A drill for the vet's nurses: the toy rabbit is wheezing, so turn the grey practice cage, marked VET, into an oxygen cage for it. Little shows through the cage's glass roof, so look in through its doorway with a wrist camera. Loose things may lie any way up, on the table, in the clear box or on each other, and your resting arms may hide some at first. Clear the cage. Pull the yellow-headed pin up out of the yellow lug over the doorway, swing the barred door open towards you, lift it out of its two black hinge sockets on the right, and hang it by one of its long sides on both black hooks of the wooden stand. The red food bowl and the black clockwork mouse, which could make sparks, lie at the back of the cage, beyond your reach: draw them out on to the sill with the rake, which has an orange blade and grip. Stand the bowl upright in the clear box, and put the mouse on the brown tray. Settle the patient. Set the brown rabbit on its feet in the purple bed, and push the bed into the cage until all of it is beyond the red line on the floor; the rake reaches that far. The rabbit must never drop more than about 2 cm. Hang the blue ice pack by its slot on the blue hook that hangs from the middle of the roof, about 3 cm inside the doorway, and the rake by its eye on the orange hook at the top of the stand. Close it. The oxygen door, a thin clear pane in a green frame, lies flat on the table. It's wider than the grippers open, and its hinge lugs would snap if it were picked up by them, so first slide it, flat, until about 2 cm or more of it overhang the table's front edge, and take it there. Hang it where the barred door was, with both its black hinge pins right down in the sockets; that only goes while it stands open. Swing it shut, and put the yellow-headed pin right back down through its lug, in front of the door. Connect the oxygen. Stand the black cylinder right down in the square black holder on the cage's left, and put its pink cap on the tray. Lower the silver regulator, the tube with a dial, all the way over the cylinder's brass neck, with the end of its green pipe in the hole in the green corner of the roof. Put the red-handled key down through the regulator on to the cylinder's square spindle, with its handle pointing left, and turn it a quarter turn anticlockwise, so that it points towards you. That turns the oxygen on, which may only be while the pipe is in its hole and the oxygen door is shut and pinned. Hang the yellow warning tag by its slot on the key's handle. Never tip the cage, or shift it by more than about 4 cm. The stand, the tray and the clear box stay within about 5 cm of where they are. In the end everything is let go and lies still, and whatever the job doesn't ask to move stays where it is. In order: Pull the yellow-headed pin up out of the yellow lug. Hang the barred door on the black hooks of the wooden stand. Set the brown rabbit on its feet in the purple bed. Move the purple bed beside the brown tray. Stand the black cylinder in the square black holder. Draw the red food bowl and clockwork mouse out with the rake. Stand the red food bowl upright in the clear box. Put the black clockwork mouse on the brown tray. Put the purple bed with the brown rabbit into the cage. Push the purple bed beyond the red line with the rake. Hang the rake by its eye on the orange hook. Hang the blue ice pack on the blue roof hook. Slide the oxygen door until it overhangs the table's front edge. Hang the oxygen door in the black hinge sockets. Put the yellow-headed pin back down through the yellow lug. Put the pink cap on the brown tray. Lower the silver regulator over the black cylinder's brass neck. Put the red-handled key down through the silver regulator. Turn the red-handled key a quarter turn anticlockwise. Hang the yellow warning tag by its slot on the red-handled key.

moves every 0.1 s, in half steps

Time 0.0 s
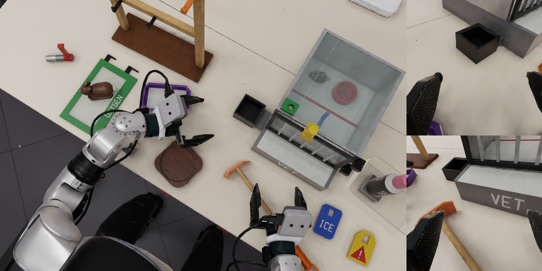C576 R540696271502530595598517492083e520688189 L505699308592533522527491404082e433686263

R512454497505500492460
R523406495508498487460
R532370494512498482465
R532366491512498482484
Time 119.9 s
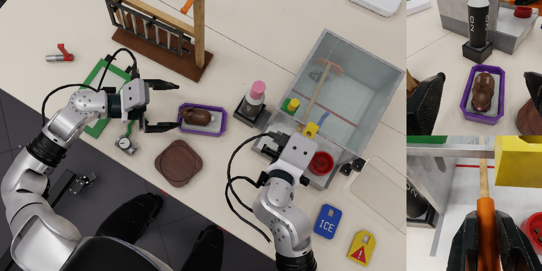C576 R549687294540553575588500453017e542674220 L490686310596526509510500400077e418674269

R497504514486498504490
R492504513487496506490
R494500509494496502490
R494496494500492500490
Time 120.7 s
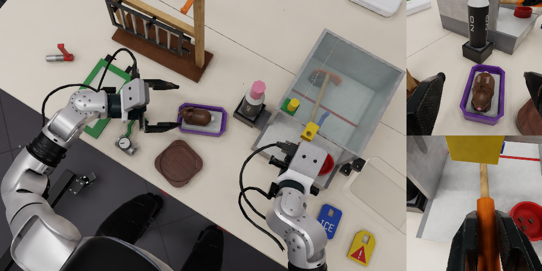C576 R551689287532559574592500460017e545671213 L490686310596526509510500400077e418674269

R493492445502468499490
R494492439503466498490
R494492437503466498490
R501490435502468496490
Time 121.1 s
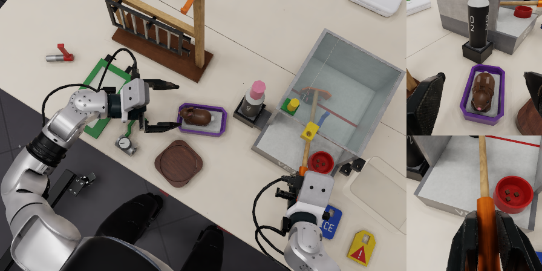C576 R552689274518560578597500477017e547667198 L490686310596526509510500400077e418674269

R503488436505468497490e492472414
R507488433505466497490e483470416
R511486433507466496490
R510484439505470492490
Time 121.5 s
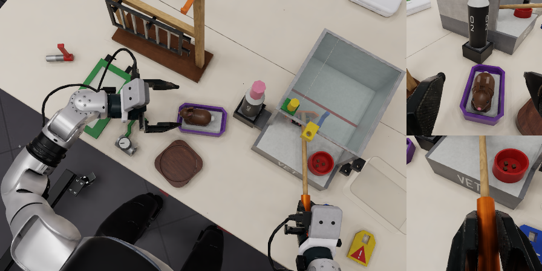C576 R552690260502560580600502496017e544662182 L490686310596526509510500400077e418674269

R505482446507472493490
R502482456506476494490
R502482463507480493490
R505484471507486493490
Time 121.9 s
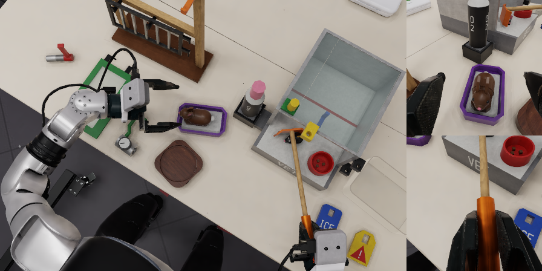C576 R552689251492559580600502509017e540658174 L490686310596526509510500400077e418674269

R503490472506488494490
R505492485504492495490
R506494494
R508490509
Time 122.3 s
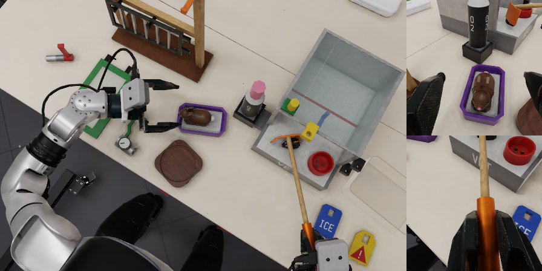C576 R552688249489558581599500514017e538657172 L490686310596526509510500400077e418674269

R514484517
R512470514
R506460506
R503468501
